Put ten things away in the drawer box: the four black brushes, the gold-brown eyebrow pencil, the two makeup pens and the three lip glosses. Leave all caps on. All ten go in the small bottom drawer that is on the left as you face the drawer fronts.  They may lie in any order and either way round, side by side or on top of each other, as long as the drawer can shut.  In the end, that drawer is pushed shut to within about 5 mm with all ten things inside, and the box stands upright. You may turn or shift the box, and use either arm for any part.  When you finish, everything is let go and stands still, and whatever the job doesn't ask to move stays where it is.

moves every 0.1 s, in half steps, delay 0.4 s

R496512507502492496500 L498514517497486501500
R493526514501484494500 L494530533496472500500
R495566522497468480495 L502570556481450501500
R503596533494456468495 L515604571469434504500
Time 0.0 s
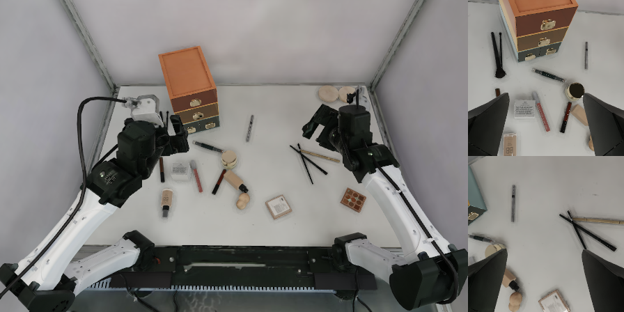C560 R558678372494554584590540481086 L452661362512534593598482494086

R513624539491446452460 L524620571461422502490
R514634541491438443460 L524610562458412498490
R513626541496442444460 L519590550464408488473
R511614540502448449483 L515568540471404482480
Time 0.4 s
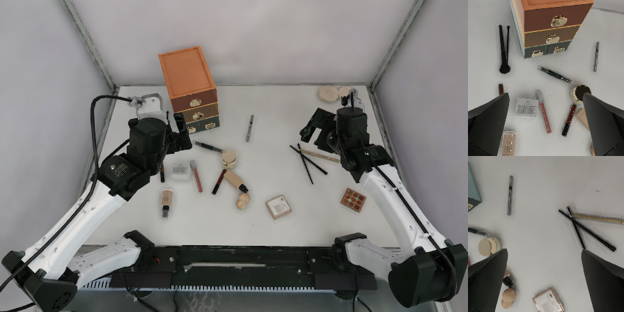C560 R557688372488559580593534489081 L453672368496544589598486511086

R508594531505462464490 L517576541472400476469
R508578524506474476500 L518590543471394473483
R502556517502484488500 L517608554477398470487
R502542513497492492500 L519618558481406467500
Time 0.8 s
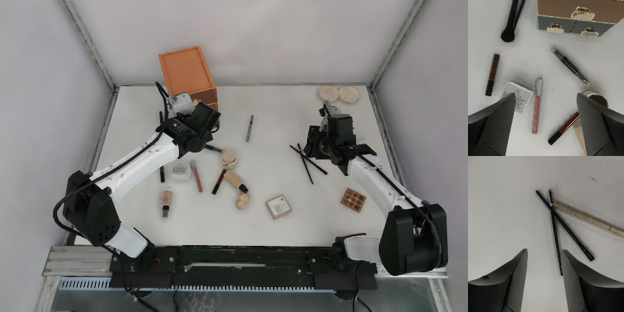C560 R560713374485572568599510512030 L462694380466567566587495550057

R500518513 L514606546491430475500
R501506512 L513590541498452483500
R500494513507498499500 L501564514496474495500
R500490513507498499500 L497540505495486502500
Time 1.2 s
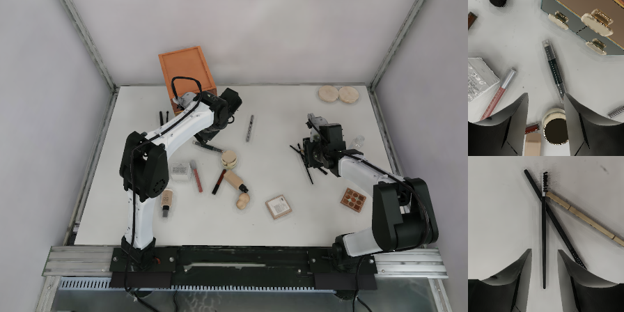C560 R561726374486576563598501521029 L468712393452579537554493584040

R499492511506498501500 L496516503498494504500
R500492509 L496500500
R500492509 L496490500
R500492509 L493490501
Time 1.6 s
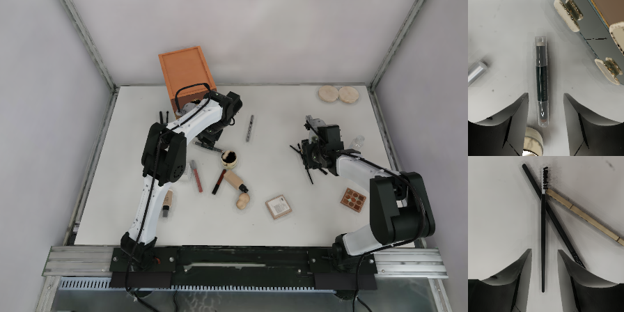C560 R561728375486577562598500522029 L469728397451583525537494593039

R500492509 L493490501
R500492509 L493490501
R500494509 L494490499
R501494507 L494490499
R502496505 L493490501
R503496504 L493490501
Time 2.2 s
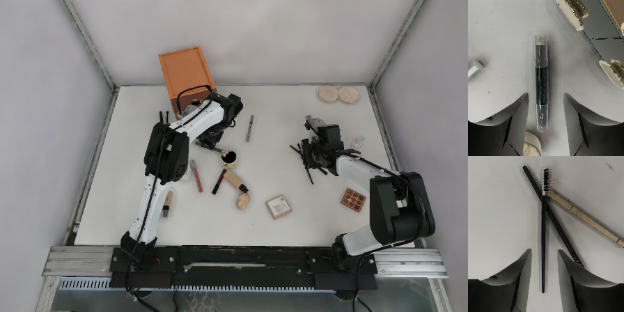C560 R561728375485577562597500522029 L470729397450583524536494593039

R503498504 L491490500
R503498504 L493490501
R503498504 L494490499
R504498502 L494490499
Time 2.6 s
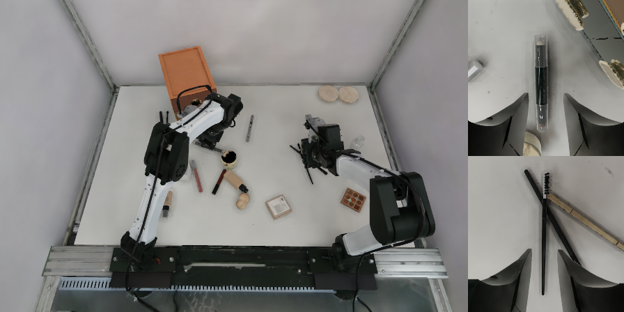C560 R561727376485576563597500523029 L470729398450583524536494593039

R504498502 L494490499
R504498502 L493490501
R504498502 L493490501
R503498504 L493490501
L494490499
L494490499
L494490499
L496506503498498504500
L500524504496500503500
L498534504494500503500
L496538498493500505500
L496532498493500505500
L497522501
L499516502
L501514503497500501500
L501510503497500501461
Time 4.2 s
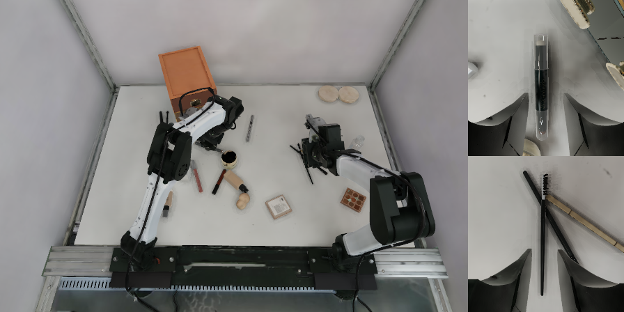C560 R561727376485576563597500523029 L470734397449583522536497593039

L499508502496500503461
L499504502497500501476
L497504501499500502486
L496504498497500501486
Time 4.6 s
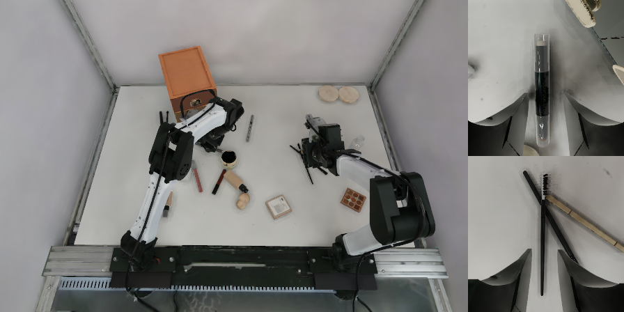C560 R561727376485576563597500523029 L470736398448583521536498593025

L496504498497500501486
L490482485493500505490
L482460475486500509490
L491418470486502509490
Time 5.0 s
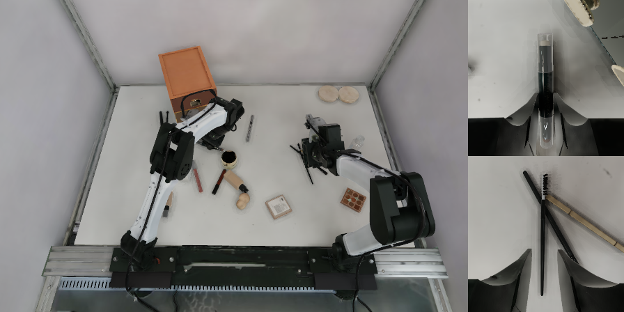C560 R561727376485576563597500523029 L470736398448583521536498593015

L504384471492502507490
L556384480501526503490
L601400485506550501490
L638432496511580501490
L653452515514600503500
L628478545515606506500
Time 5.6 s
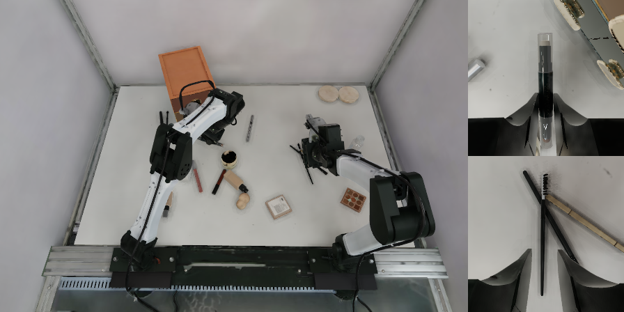C560 R561727376485576563597500523029 L471723399449583522536497593015

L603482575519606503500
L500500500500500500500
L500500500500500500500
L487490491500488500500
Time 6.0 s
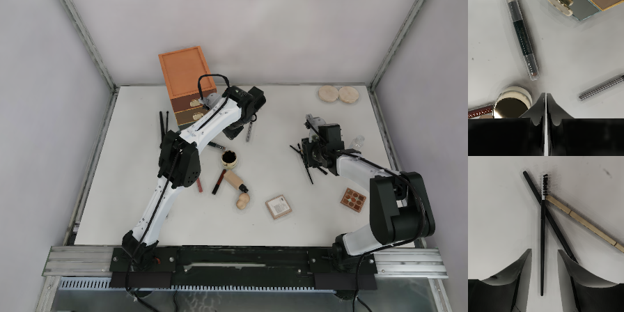C560 R561727376485576563597500523029 L494716398465583544570492571000

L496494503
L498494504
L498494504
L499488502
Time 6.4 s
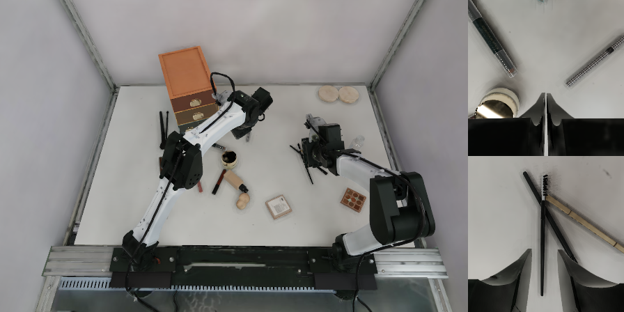C560 R561727376485576563597500523029 L497718400470583547578492562000

L501474498500500500500
L503466495
L500468496
L497486494
L494502490
L497502494
L498502495
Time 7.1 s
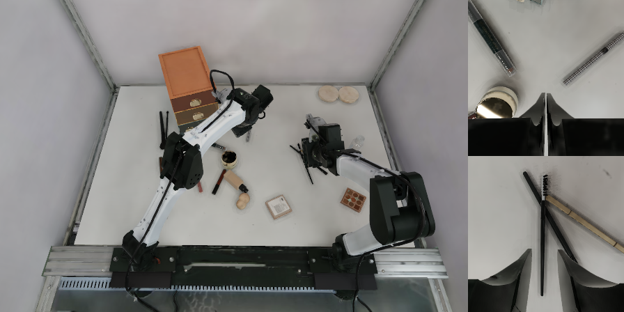C560 R561727376485576563597500523029 L498714401471582549578490562000

L500500496
hold
hold
hold
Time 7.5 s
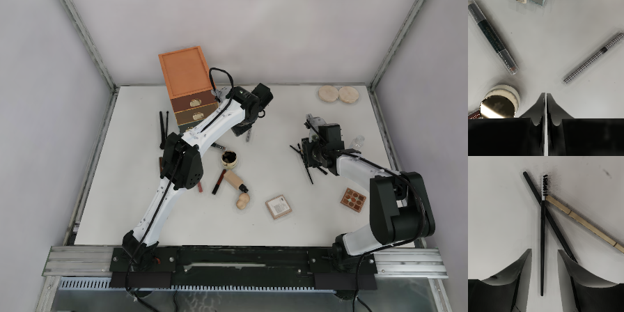C560 R561727376485576563597500523029 L497714400470583548578492562000

hold
L490500502504492497500
L479498505505484494500
L449496502512460490514
L419478503519440485505
L396456513530422477525
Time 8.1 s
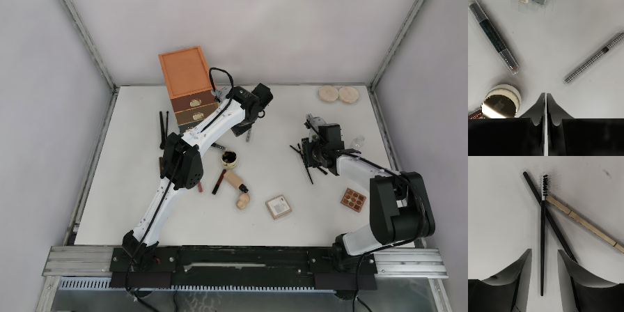C560 R561727376485576563597500523029 L497714400470583547577492563000

L384438527544412473518
L391458535542434477530
L402490536535458485514
L431528527522480493509
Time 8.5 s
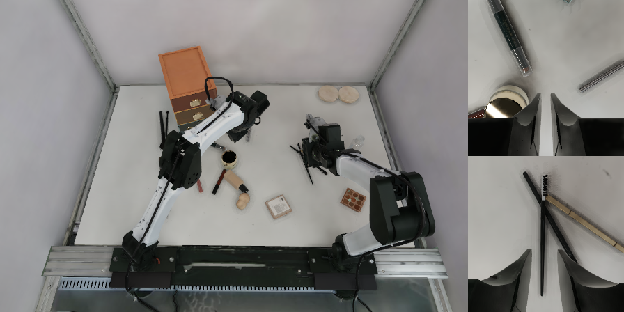C560 R561727376485576563597500523029 L489720396462584539563493578008

L457548522514492499500
L479542518508498502500
L488534510503500506500
L491518509503500506500
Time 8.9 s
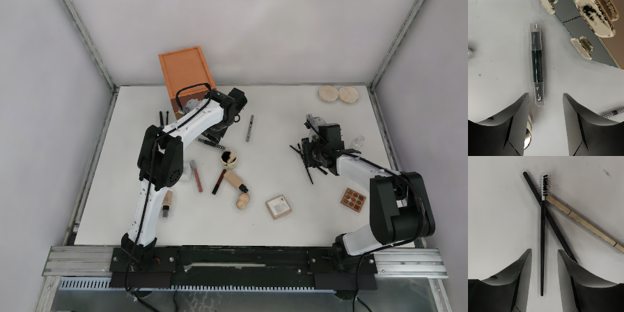C560 R561727376485576563597500523029 L472721399457583536538480590039

L488516505501500507500
L486510504501500507500
L486504504502500505500
L489502503503500506500
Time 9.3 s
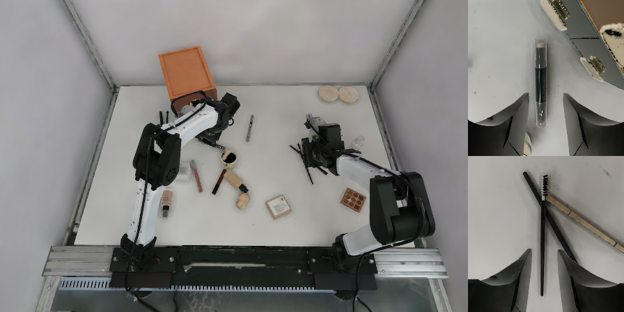C560 R561727376485576563597500523029 L471726400457583537536478591039

L489502503503500506500
L489502503503500506500
L486502504502500505500
L486502504502500505500
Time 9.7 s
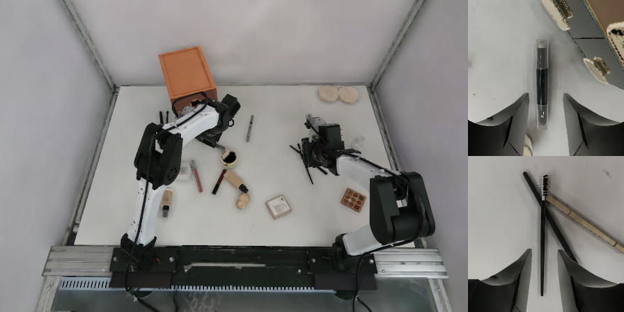C560 R561727376485576563597500523029 L471727400457582536536479591039

L487502502
L490502502
L490502502
L493502501
L493504501
L493504501
L493504501
L493504501
L493504501
L493504501
L493504501
L493504501
L499516497496502503500
L505530496494502503500
L505540496491502504500
L504544500491500504500
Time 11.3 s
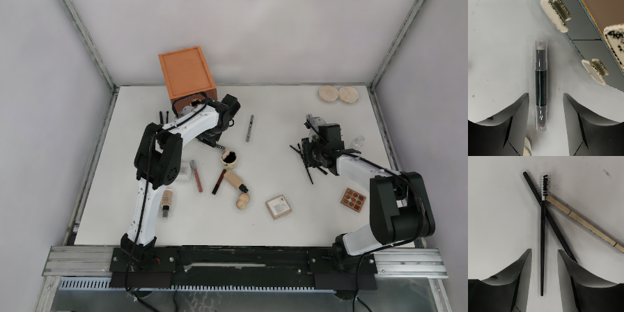C560 R561727376485576563597500523029 L470727400456582537536478591039

L505532503
L507518508497500501500
L507506508
L509506509
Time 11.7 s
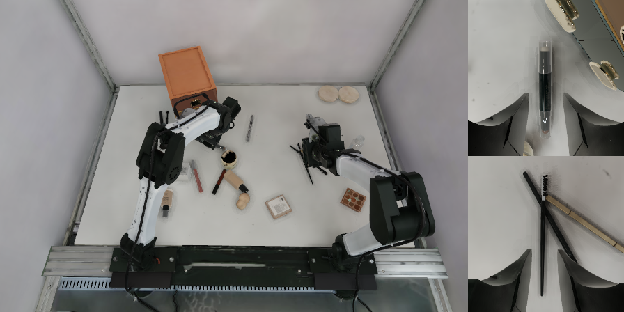C560 R561727376485576563597500523029 L470733399454582533537483592039

L506510505
L504512505
L505512503498500499462
L505512503498500499462
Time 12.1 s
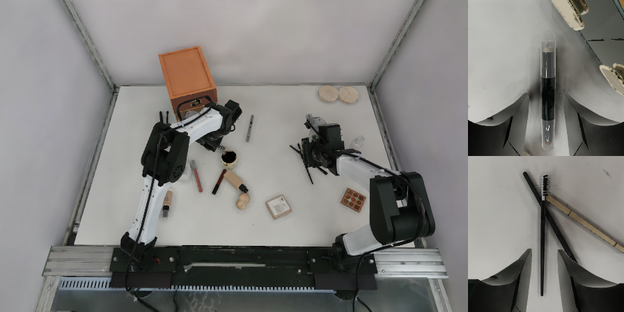C560 R561727376485576563597500523029 L470736400453582532537485592039

L505510503498500499475
L504508502498500499486
L504508502498500499486
L504508502498500499486
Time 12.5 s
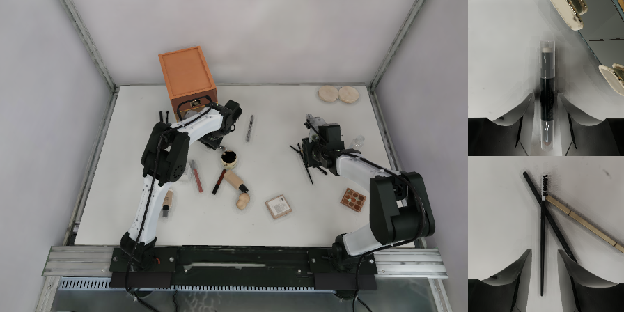C560 R561727376485576563597500523029 L470736400453582532537485592015

L498490490495500502490
L490472477491500504490
L490430468490502506490
L493390462491502504490
L546372472500522500490
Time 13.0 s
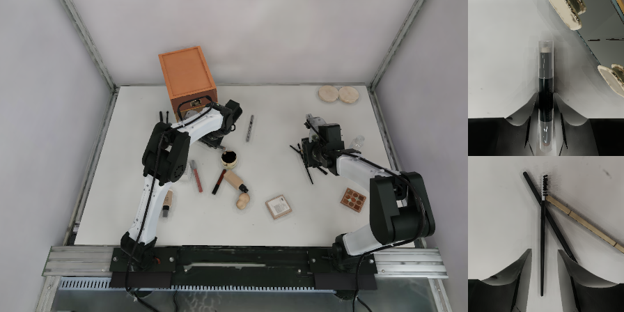C560 R561727376485576563597500523029 L470736401453582533537485592015

L598370477506542497490
L630392485509572496490
L641414495507592499490
L617442514505602503490
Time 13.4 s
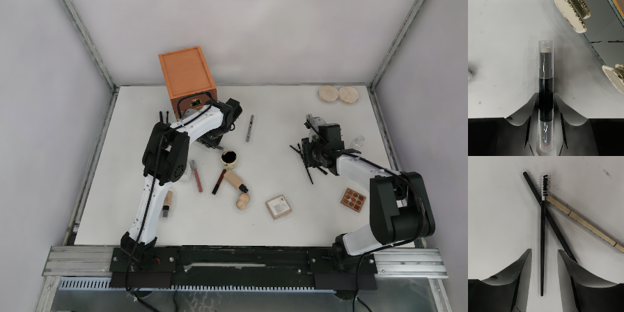C560 R561727376485576563597500523029 L469730399451582529538490592015

L602454538507604504490
L577466559507598504490
L558480571506592505490
L529502570503566506490
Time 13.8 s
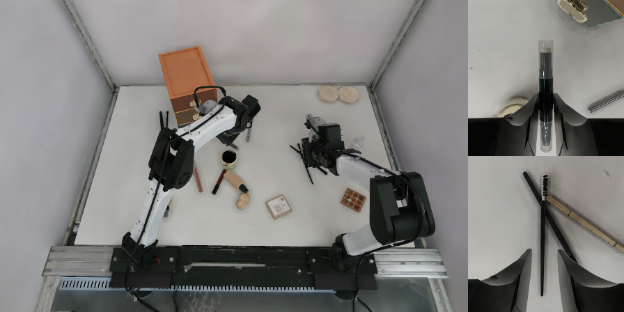C560 R561727376485576563597500523029 L489722396463581545569491572015

L507524569500540504490
L498538551498520504490
L503538533497512501490
L514514516499510497490
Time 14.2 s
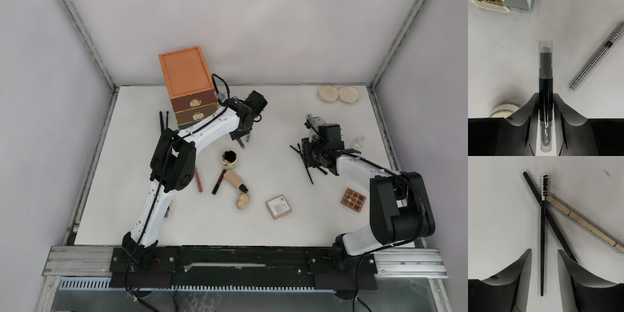C560 R561727376485576563597500523029 L497721404482580557592494538015

L523490512504508493490
L523480512505508491490
L523480512505506491490
L523480512506506489490
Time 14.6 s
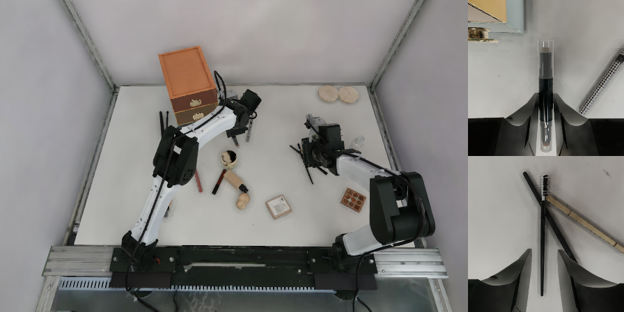C560 R561727376485576563597500523029 L493730409479581554594501534015

L523480512506506489490
L521482511505506491490
L520482508505506491490
L520482508505506491490
